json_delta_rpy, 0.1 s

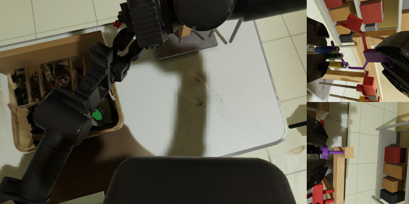R 513 -24 265, 60 -4 -80, 3 -100 7, 26. L 520 -10 143, 71 -65 -25, -68 -74 -1, 15. Camera 156 24 780, 23 -5 -97, -23 -97 0

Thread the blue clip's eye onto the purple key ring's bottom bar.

{"right": {"grip": 0.00}, "left": {"grip": 0.33}}
